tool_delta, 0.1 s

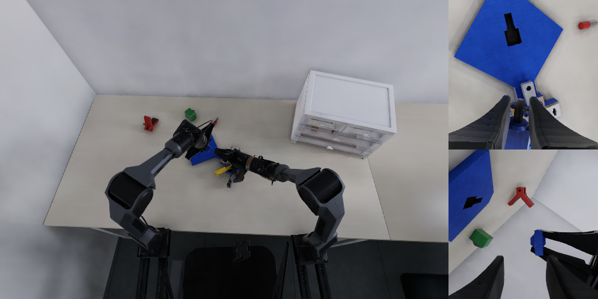R -25 836 420, -82 29 49, -48 -82 -32, 34. L -95 830 454, 6 94 35, 59 -32 74, 14. Camera 992, -1 89 46, 100 1 0

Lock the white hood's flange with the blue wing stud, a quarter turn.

R508509499496502494499 L500500500500500500486
